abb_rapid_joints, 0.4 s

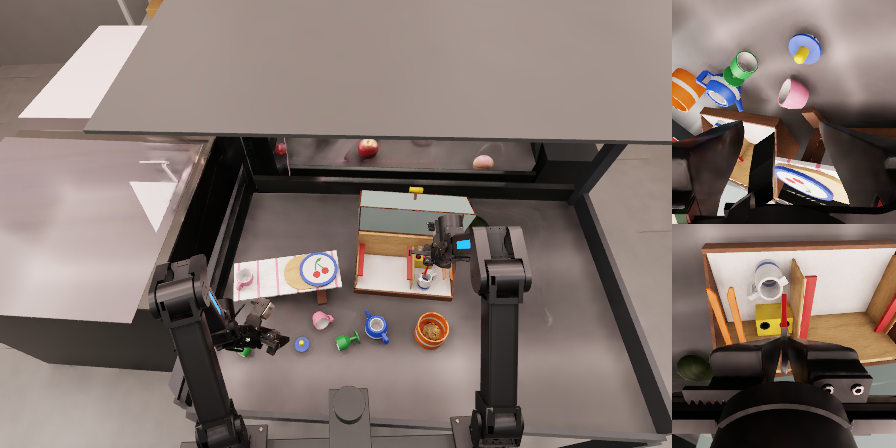R joints -2 139 80 -8 -7 8, 486 -247 193, 37 9 -92, 12 98 14, 6. L joints 13 134 39 15 40 37, 286 206 155, 26 -60 -76, 50 76 -42, 61. Camera -84 30 1219, 57 0 -82, -3 -100 -2
T_ROB_R: MoveAbsJ [-2.3,139.5,80.2,-8.2,-6.7,8.0], vmax, fine, tool0;
T_ROB_R: g_MoveTo 6.2;
T_ROB_L: MoveAbsJ [13.3,133.8,38.7,15.4,40.1,36.9], vmax, fine, tool0;
T_ROB_L: g_MoveTo 61.0;

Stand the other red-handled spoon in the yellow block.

T_ROB_R: MoveAbsJ [-2.4,143.5,80.3,5.0,-1.7,6.7], vmax, fine, tool0;
T_ROB_R: g_MoveTo 0.0;
T_ROB_L: MoveAbsJ [18.6,136.6,40.0,15.1,31.9,45.6], vmax, fine, tool0;
T_ROB_L: g_MoveTo 61.6;
